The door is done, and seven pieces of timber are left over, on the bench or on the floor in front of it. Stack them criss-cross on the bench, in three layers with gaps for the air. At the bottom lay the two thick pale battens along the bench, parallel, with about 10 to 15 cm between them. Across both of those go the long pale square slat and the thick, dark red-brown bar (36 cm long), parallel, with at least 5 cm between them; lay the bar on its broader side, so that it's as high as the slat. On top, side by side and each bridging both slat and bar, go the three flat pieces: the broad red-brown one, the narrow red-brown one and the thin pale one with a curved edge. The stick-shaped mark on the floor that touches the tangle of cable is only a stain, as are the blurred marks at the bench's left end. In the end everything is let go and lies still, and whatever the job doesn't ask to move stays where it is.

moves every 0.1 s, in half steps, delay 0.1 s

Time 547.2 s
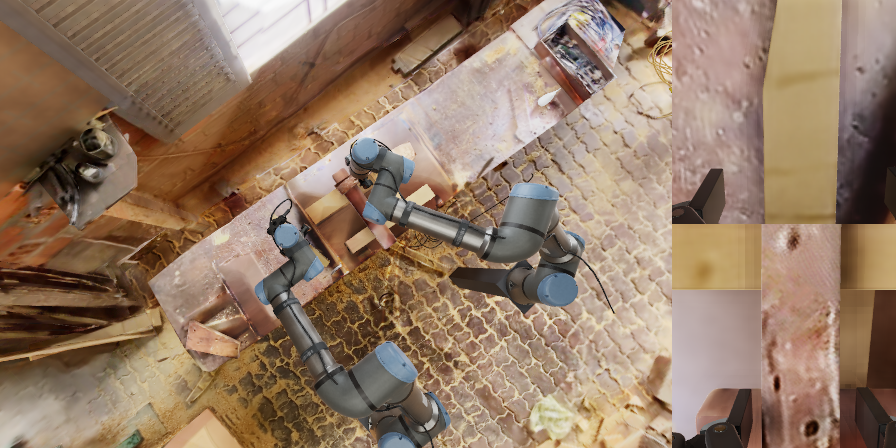C583 R521814329499600499558500419059 L461834268500600500566500575087

R521428507500506500529
R539418511500514500529
R533442509500514500528
R516476503500508500515
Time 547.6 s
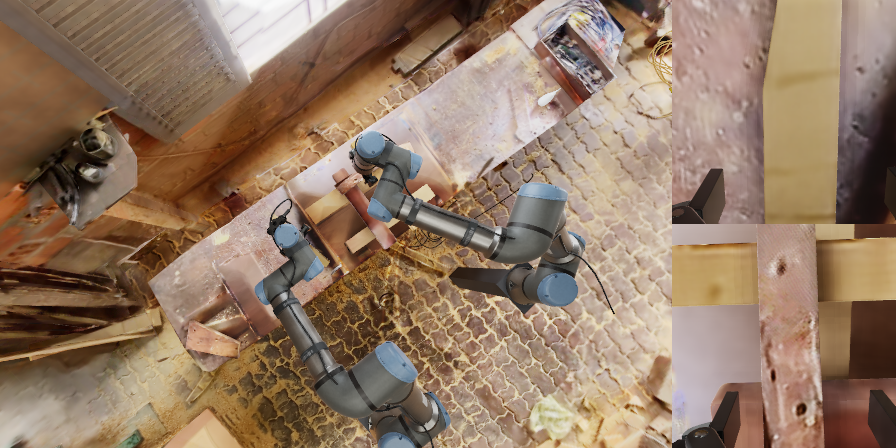C583 R525802330499600499554500416079 L461834268500600500566500575087

hold
hold
hold
hold
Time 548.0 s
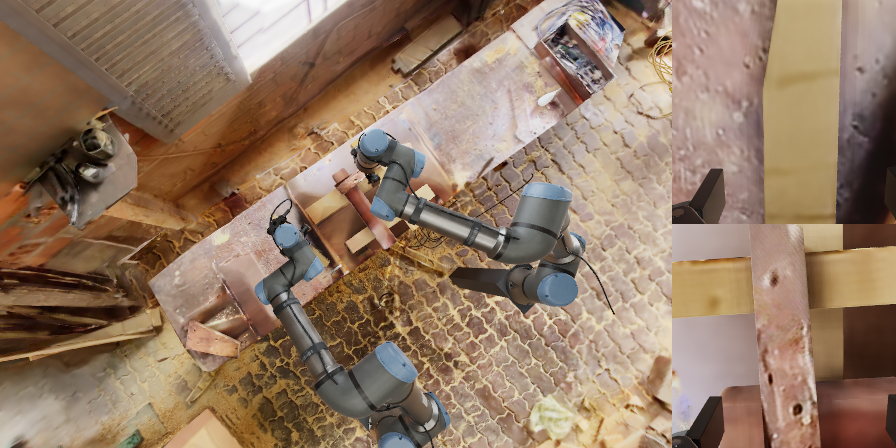C583 R526800330499600499553500415088 L461834268500600500566500575087

R528488520500504500500
R605458568500514500500
R718418626500528500500
R679434599500522500500
R734424598500530500500
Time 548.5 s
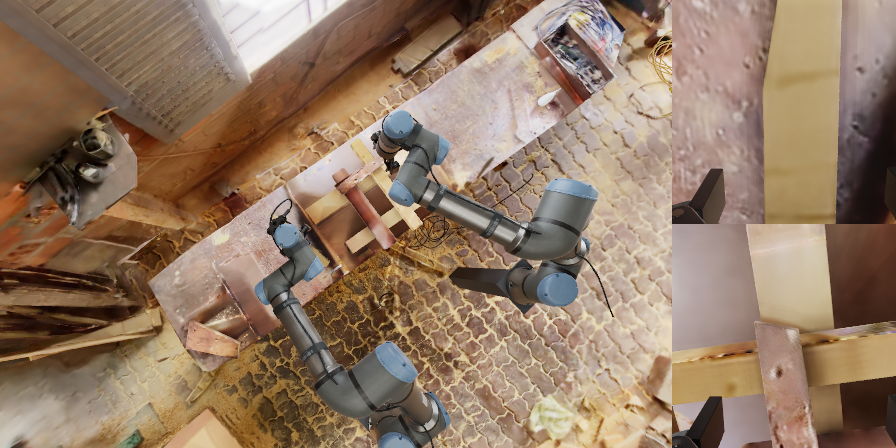C583 R554790347499600500541500409088 L461834268500600500566500575087

R797418587500538500500
R768428574500534500500
R766436538502532501500
R766450509500532500500
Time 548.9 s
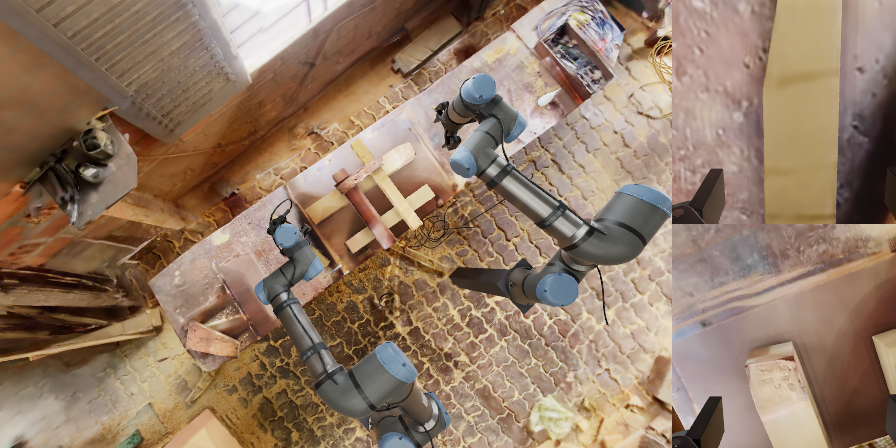C583 R593779358498600500525500403088 L461834268500600500566500575087

R739456506500530500500
R674470485500522500500
R609486484500514500500
R594488486500512500500
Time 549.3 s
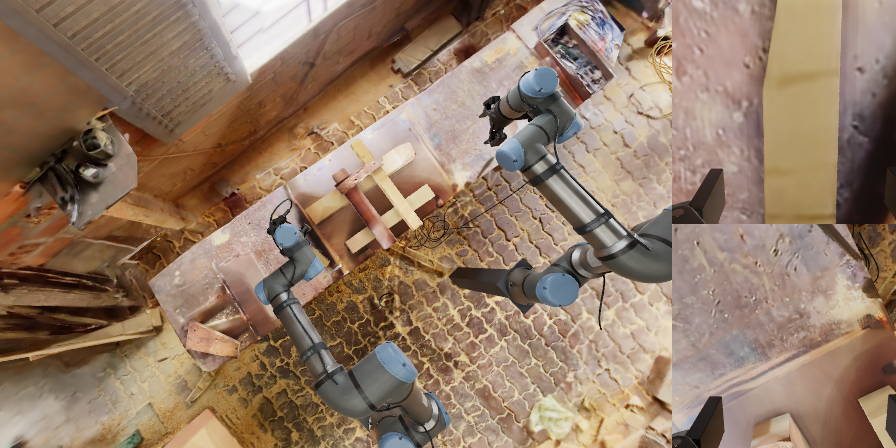C583 R631772358498600500509501400088 L461834268500600500566500575087

R523496497
hold
hold
hold
L499512502500500500485
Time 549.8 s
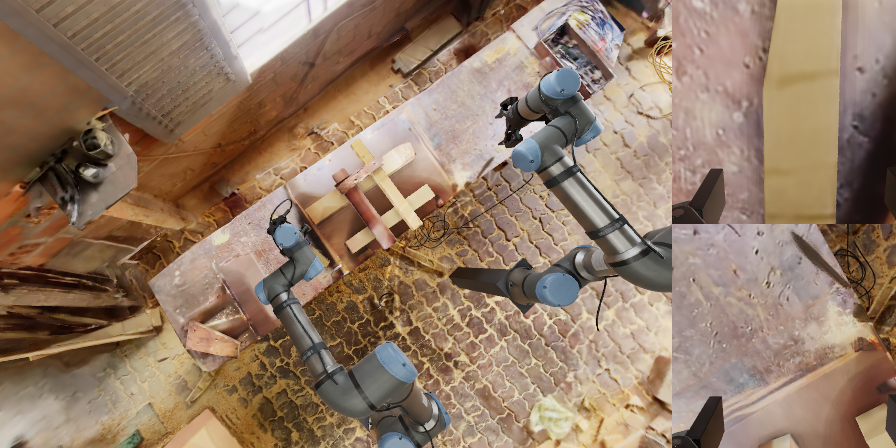C583 R639771357498600501505501400088 L461834268500600500566500575087

L499524502500500500485
L500530500500500500485
L501532498
L501534498
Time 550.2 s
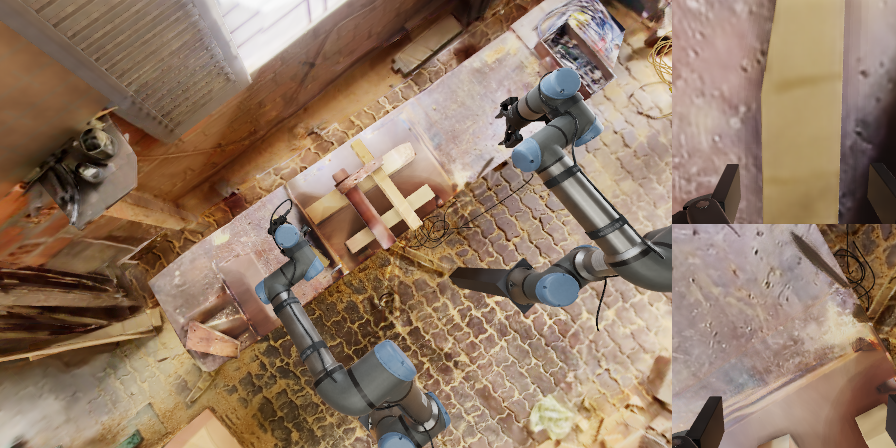C583 R639771357498600500505501400088 L461836268499600500566500575072

L500532500
L501528498
L500522500
L501518498
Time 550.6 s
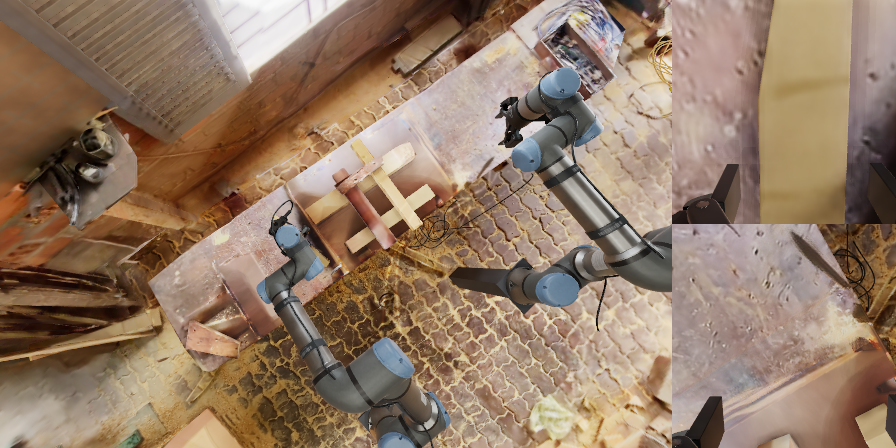C583 R639771357498600500505501400088 L461841268499600500566500575072

L501514498
L501508498501500498460
L500504500501500498460
L500502500498500499460
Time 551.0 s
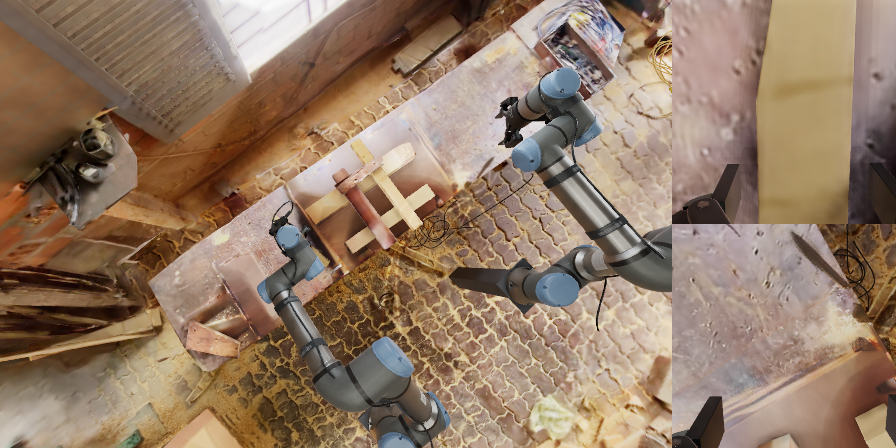C583 R639771357498600500505501400088 L461842268500600500566500575063

L500500500498500499460
L500498500500500500460
L500498500500500500460
L503476499500500500460
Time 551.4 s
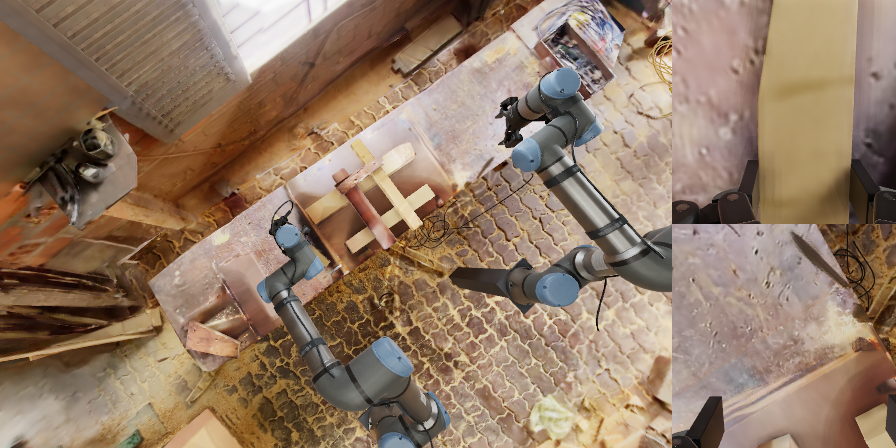C583 R639771357498600500505501400088 L461842268500600500566500575051

L506454501
L538424508500514500490
L563410516502528501490
L591404522500542500490
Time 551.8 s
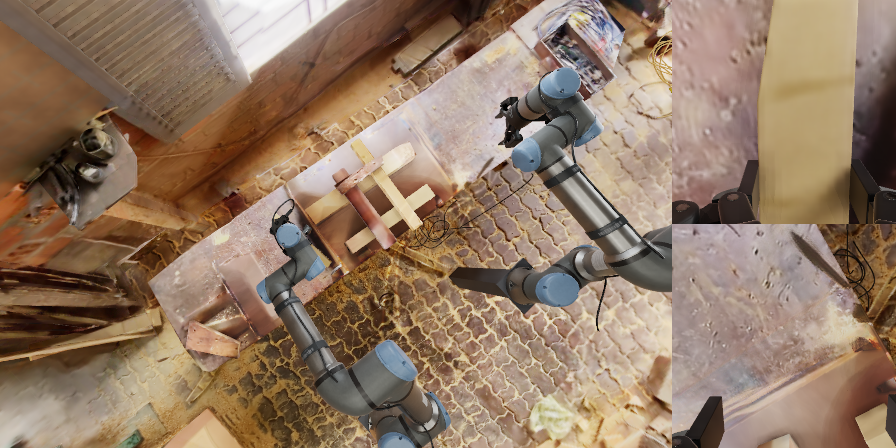C583 R639771357498600500505501400088 L465834268501600499569500572051

L597410522500544500490
L606414524500546500490
L604412523502546501490
L604412523500548500490
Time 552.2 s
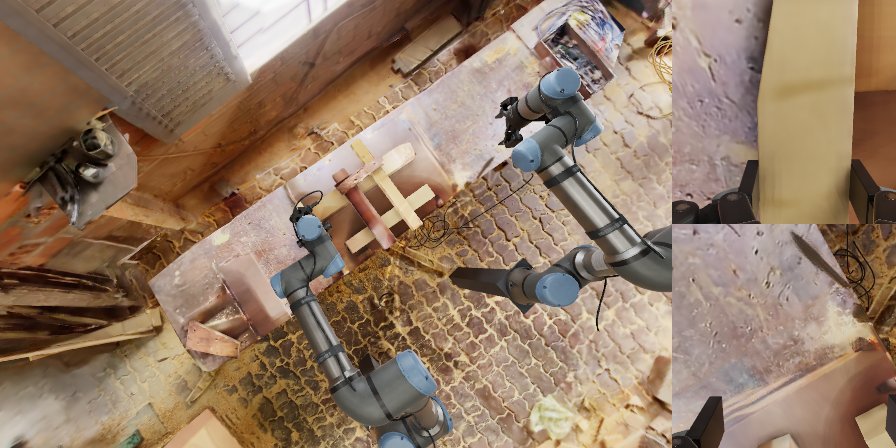C583 R639771357498600500505501400088 L485817273500600499588500548051

L604412523500548500490
L605412521500548500490
L605412521502546501490
L602414522500546500490
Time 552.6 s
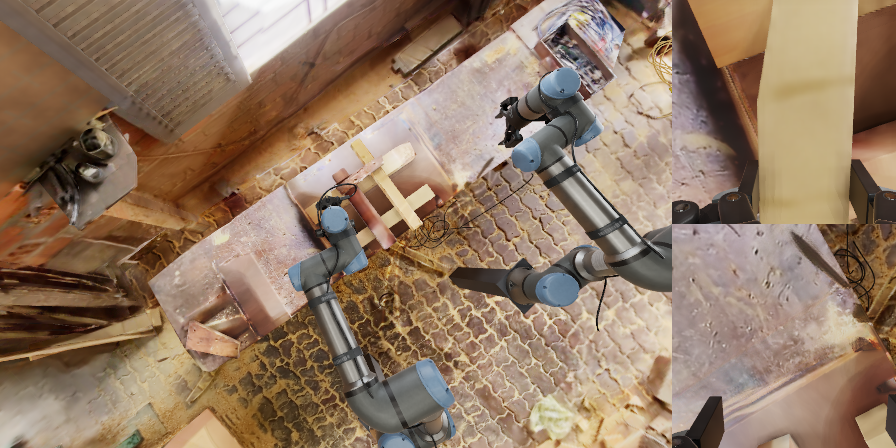C583 R639771357498600500505501400088 L501803276500600499597500523051

L599416523500544500490
L561446515500528500490
L526478505502512501490
hold
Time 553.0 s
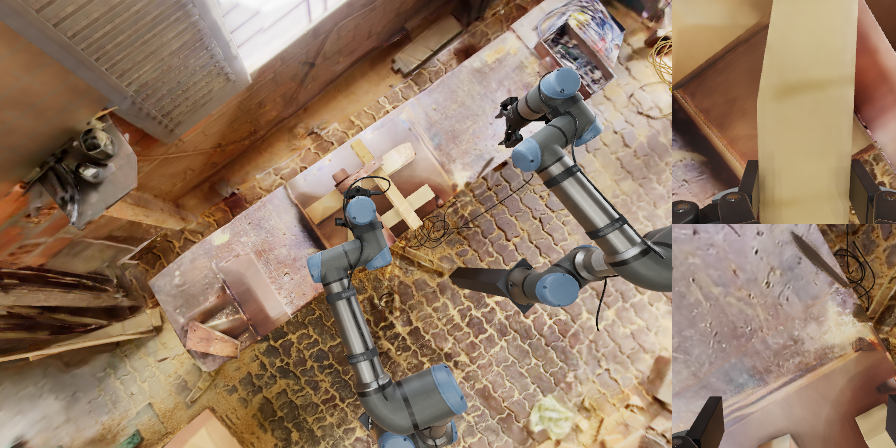C583 R639771357498600500505501400088 L516791279500600499600500500051

hold
hold
hold
L505500502500504500490
L523508508499516502490
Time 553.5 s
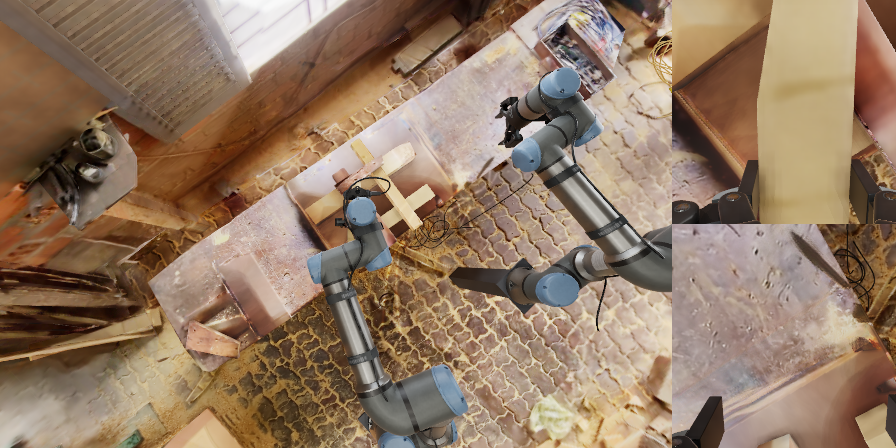C583 R639771357498600500505501400088 L516791279500600500600500500051

L546520514499534502490
L571538522499552502490
L588548525498564499490
L602554527498572499490
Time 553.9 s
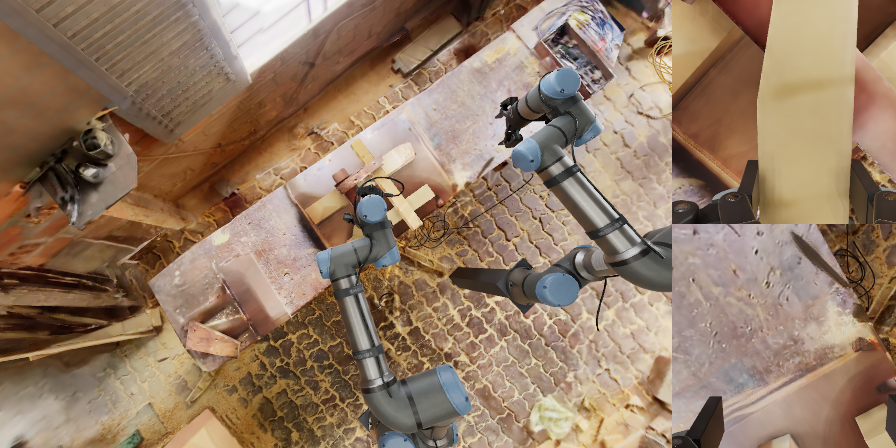C583 R639771357498600500505501400088 L525794282499600500597501478051

L607556525498576499490
L608554523500578500490
L601554515498572499490
L589546512497562501490
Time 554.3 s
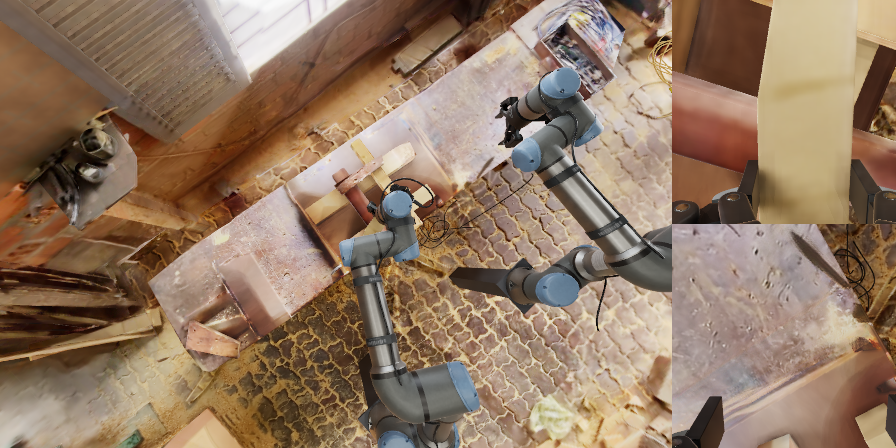C583 R639771357498600500505501400088 L543803286499600500577501436051

L572538506499548502490
L547526504500532500490
L522516501500514500490
L508504501
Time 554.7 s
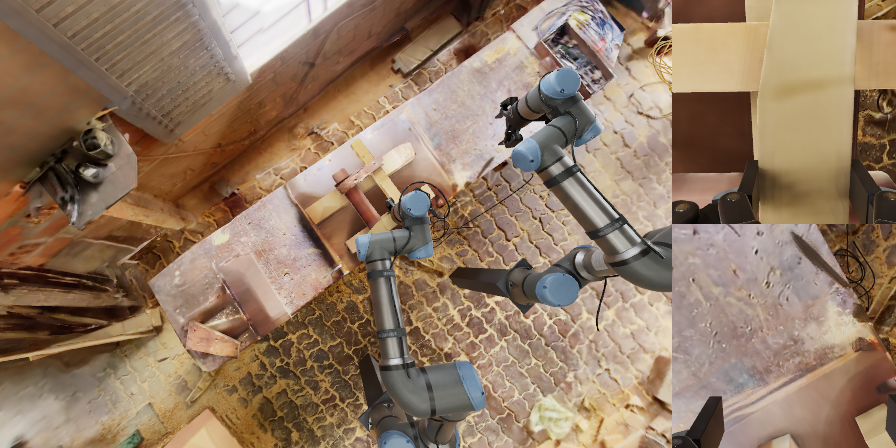C583 R639771357498600500505501400088 L555809287498600500556501417051

L502504501
L502504501
L502506501
L502506501
L500504500
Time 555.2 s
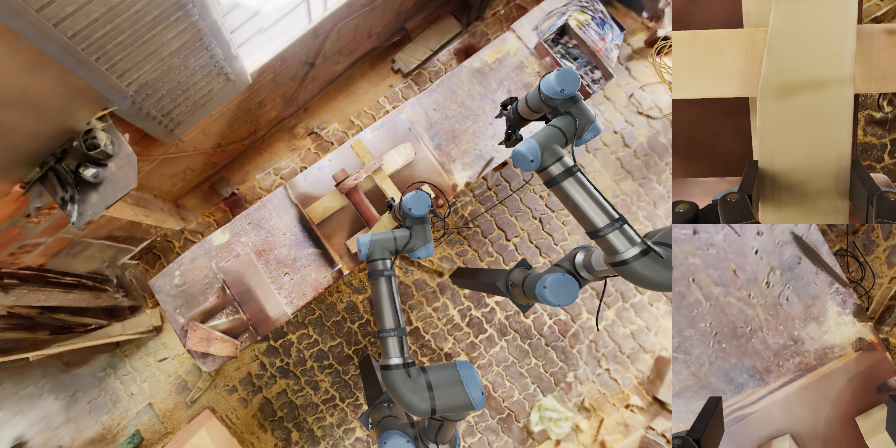C583 R639771357498600500505501400088 L555809288498600500555501417051

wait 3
L500504500
L502508501
L502516501
L501522498
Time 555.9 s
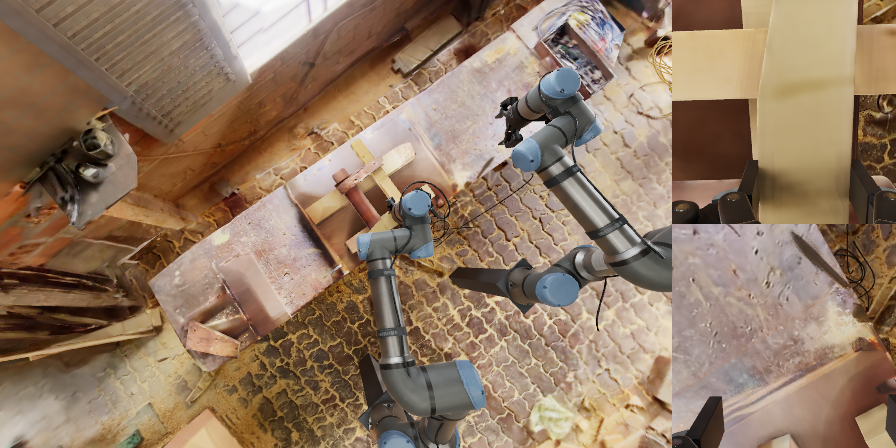C583 R639771357498600500505501400088 L555810288498600500555501417051

L501522498
L500518500
L500512500
L500510500
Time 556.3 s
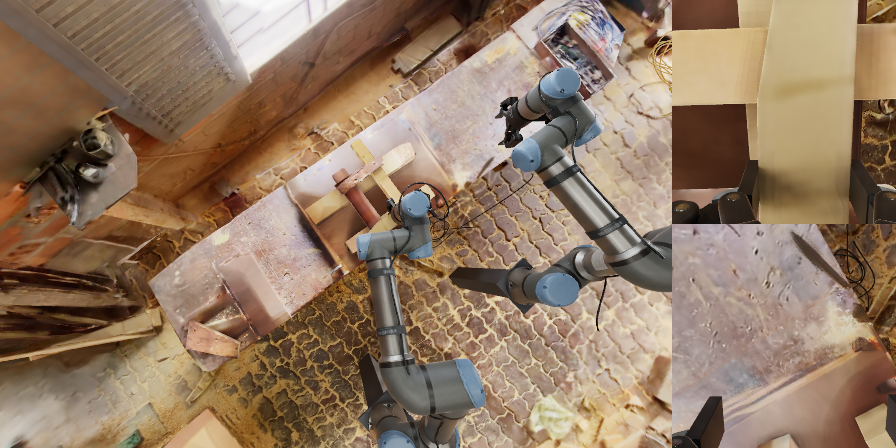C583 R639771357498600500505501400088 L555813288498600500555501417051

L501506498500500500516
L500504500500500500516
L500504500500500500516
L500502500500500500513
